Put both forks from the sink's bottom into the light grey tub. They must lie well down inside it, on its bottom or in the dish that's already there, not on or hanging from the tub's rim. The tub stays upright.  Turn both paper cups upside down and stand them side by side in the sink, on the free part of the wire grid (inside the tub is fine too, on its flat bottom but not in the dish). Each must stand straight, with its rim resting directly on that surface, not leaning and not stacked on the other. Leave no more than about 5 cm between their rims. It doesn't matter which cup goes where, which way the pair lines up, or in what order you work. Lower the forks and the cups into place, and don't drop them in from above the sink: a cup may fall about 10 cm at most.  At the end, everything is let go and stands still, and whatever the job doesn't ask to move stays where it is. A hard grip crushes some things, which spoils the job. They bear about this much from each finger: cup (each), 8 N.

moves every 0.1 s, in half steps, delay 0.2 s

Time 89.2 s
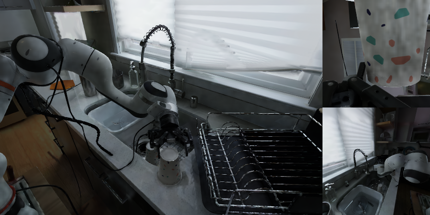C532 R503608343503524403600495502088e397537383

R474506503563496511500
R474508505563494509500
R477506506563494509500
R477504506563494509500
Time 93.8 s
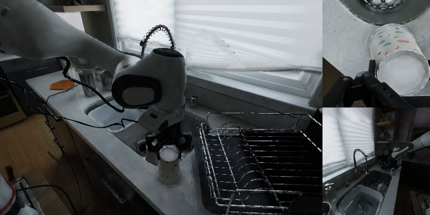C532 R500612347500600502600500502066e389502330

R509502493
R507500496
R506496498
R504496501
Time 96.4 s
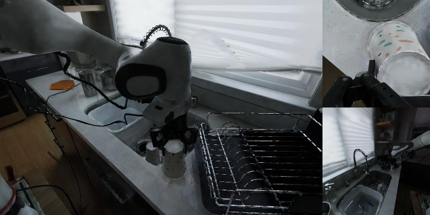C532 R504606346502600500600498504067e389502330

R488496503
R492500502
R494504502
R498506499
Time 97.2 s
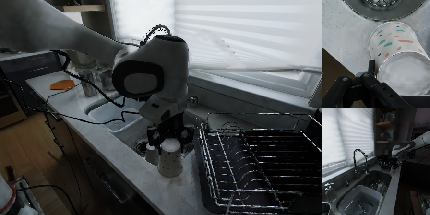C532 R501605347500600500600500502067e388501328

R506500500
R506500500
R506500500
R506500500
R506500500
R506500500
R504500501
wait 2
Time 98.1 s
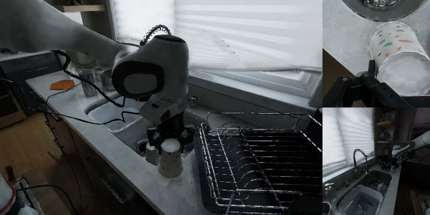C532 R501605347501600500600499502067e388501328

hold
R502500529
R502498560
R503496584
R503496601
R507496606
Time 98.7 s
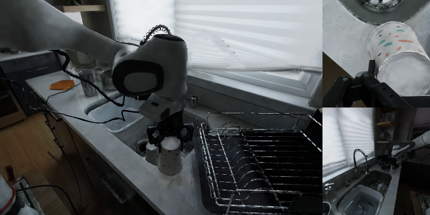C532 R501605350501600500600499504067e388501329

R508496604497506503500
R507504600497506505500
R506512598497506505500
R503518595498504507500
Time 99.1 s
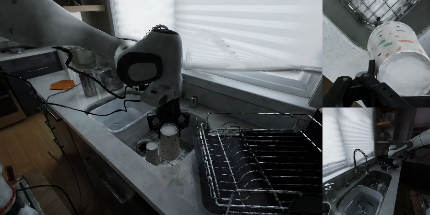C532 R501604366503600501600497505067e388502334

R501536587496504507500
R503552578496504507500
R503564572496506507500
R507580554498506507500
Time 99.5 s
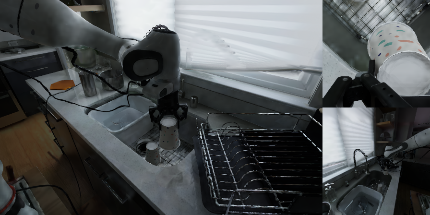C532 R501607381502600500600498505067e391505344

R511592540499506504500
R514600529
R516604519
R513608511
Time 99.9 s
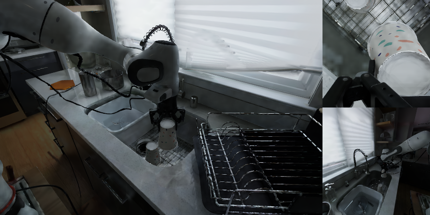C532 R501618388501600499600499503067e394510352

R510608507
R507610504
R505612503
R505612503
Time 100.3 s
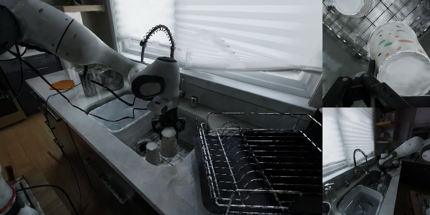C532 R502631390501600498600499502067e398515359

R502612501
R502608499
R502590499
R500580500
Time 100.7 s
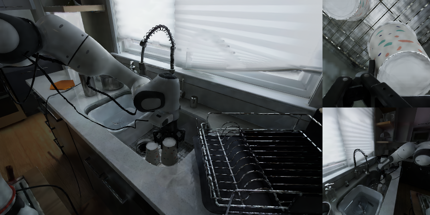C532 R503646390501600497600499502067e402521364

R501568502
R501560504505498503500
R503552503505498503500
R503546503505498503500
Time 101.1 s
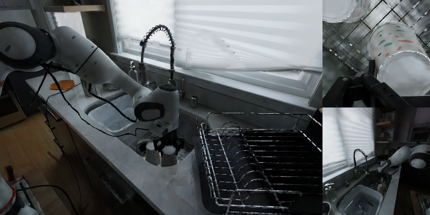C532 R502656390501600497600499502067e405525368

R504536505505500505500
R505532505505500505500
R505532505505500503500
R505534505505500503500
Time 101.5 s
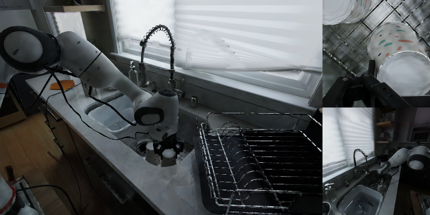C532 R502661389501600497600499502067e407528369

R504536505505498503500
R504536505505498505500
R504530505505498505500
R505522505505500505500
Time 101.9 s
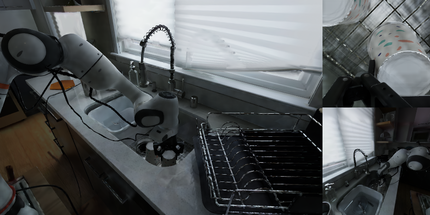C532 R502664389501600496600499502067e407529370

R505518505507500502500
R504516505507500502500
R504516505507500502521
R503514503505500503521
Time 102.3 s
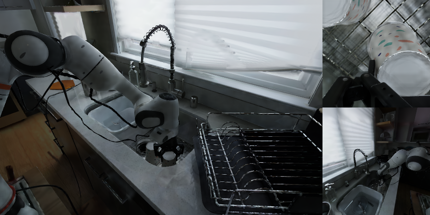C532 R502665390501600497600499502067e408530370

R504510501502500501518
R502506501501500502508
hold
R497500503
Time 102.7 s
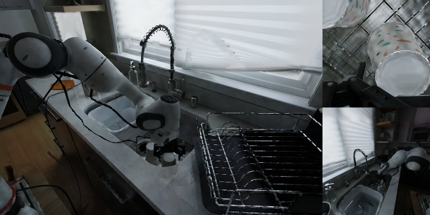C532 R503667390500600499600500502088e410531370

R496498501
R496498499
R496498499
R496498499
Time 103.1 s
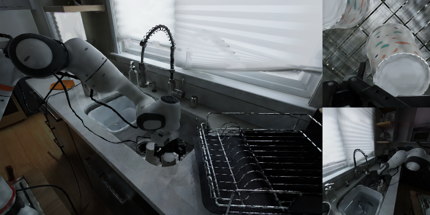C532 R503667390500600499600500502088e410531370

R496498499
R496498499
R496498499
R496498499
R498498499
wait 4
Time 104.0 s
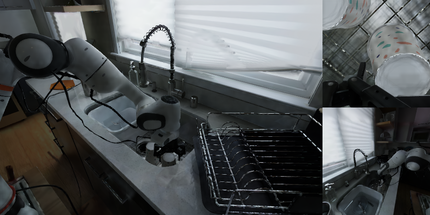C532 R503667390499600499600501502088e410531370

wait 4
R498470501
R498440501
R498414501
R496396501
R493374498
R491362496
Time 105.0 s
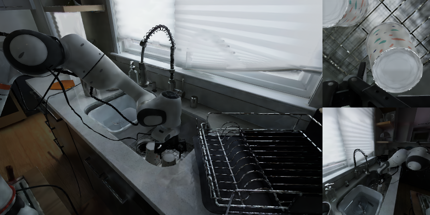C532 R504660390500600499600500503088e408529369

R488352495
R486348496
R486348496
R488348495
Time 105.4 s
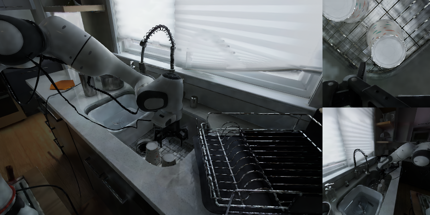C532 R505641391499600499600501503088e402520363

R489394497
R491438496
R493478496
R496500493
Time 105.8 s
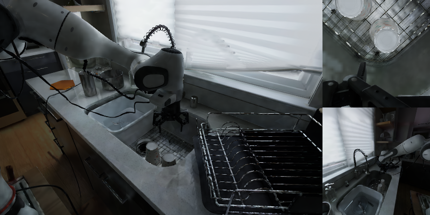C532 R504620391499600501600501503088e397513356

R498506492495500497500
R499506496
R499504498
hold
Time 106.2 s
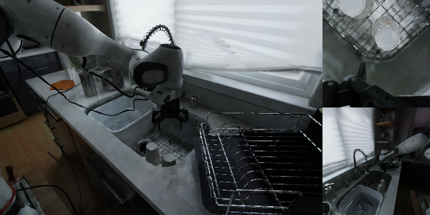C532 R503619390499600499600501503088e396512355

hold
hold
hold
hold
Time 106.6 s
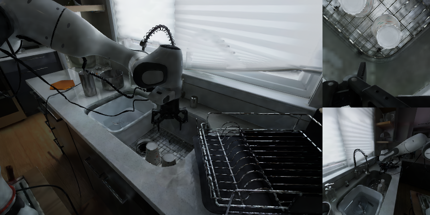C532 R503619390499600498600501502088e396512355

hold
hold
hold
hold
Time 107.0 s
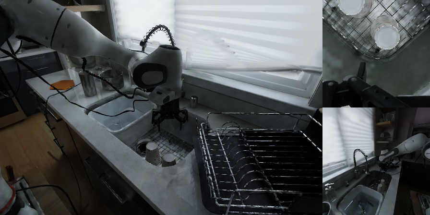C532 R503619390500600499600500503088e396512355

hold
hold
hold
hold
hold
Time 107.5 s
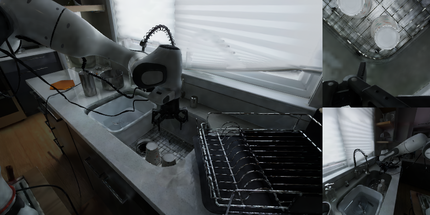C532 R503619390500600499600500503088e396511354

hold
hold
hold
hold
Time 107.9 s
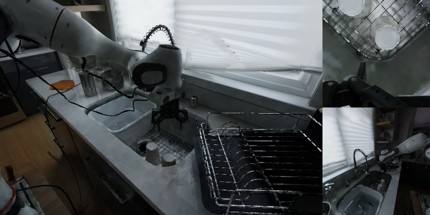C532 R503619390500600499600500503088e396511354

hold
hold
hold
hold
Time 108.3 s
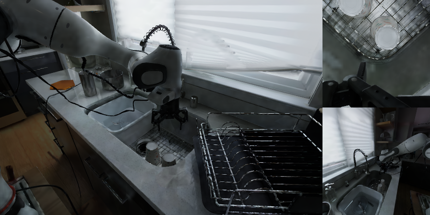C532 R503619390500600499600500502088e396511354

done
